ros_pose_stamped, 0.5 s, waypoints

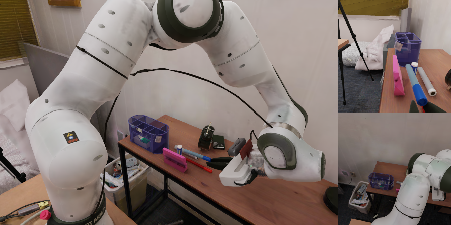R 414 -146 92, 1 89 -45, 100 -2 -1, 14. Camera -136 -374 616, 69 54 -48, 62 -79 0
pose: {position: {x: 0.4140, y: -0.1456, z: 0.0919}, orientation: {x: -0.609, y: -0.595, z: -0.373, w: 0.369}}
gripper: {position: 0.0136}

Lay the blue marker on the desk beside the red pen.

pose: {position: {x: 0.4173, y: -0.1877, z: 0.0532}, orientation: {x: -0.606, y: -0.597, z: -0.373, w: 0.370}}
gripper: {position: 0.0000}
